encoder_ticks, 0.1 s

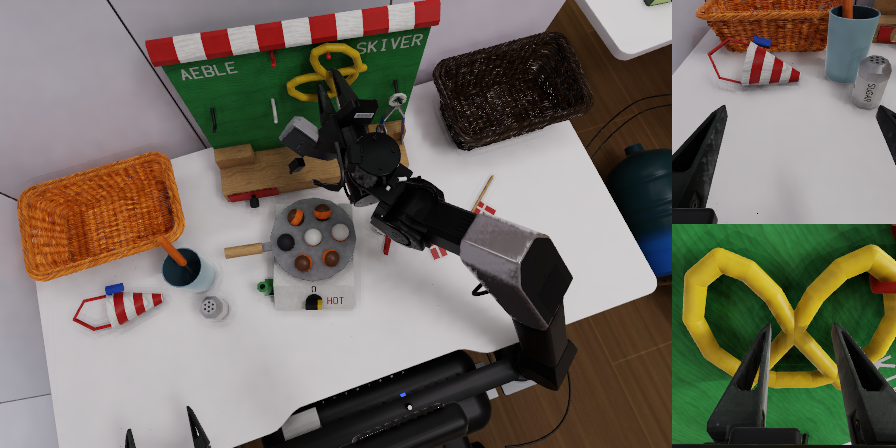R joints 35 123 -98 -30 -37 -62, 523 -92 288, 100 0 10, -8 -55 83, 36. L joints 2 3 -1 -3 1 1, 128 336 111, 100 3 -3, 2 -100 -4, 92. Camera 158 28 845, 26 -9 -96, -33 -95 0
2450,3445,935,1711,1629,1345,36,2066,2080,2039,2013,2061,2058,92

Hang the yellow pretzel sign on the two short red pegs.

2444,3463,898,1734,1636,1346,36,2066,2080,2039,2013,2061,2058,92
